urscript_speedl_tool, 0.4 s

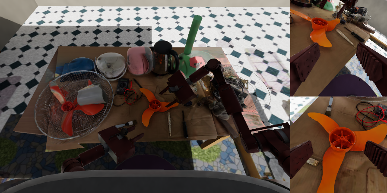R 109 670 398, -69 69 -23, -33 -2 94, 81. L -41 652 205, 74 41 53, 67 -32 -67, 55. Base. Head 0 58. Camera 754, 0 85 53, 100 0 0

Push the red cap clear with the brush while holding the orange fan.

speedl(in_tool([0.042, 0.023, 0.103, -0.04, 0.56, 0.11]), a=5) # right
rq_move(16) # right
speedl(in_tool([-0.194, 0.081, 0.067, 0.48, 0.16, 0.68]), a=5) # left
rq_move(113) # left
set_base([0.000, 0.000, 0.007])
set_head([0.00, 0.00])
